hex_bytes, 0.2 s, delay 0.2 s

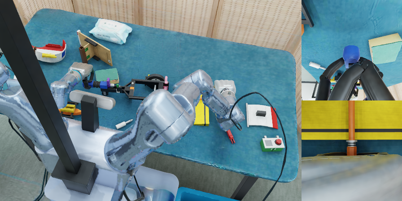R 287 1034 770, -30 95 3, 9 0 100, 15, tips -5 100 108, -24 112 138, -25 80 84, -39 82 69, -57 80 62. L -247 991 818, 50 87 -5, 10 0 100, 23, tips 25 94 113, 55 113 138, 46 80 85, 53 84 62, 67 80 48. Camera 1058, 1 80 59, 100 -1 0

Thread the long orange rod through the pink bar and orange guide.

83C80280F800800800FFF800800800800800800800800800800800800800800800800800800800800800FFF800800800800800800800800800800800800800800800
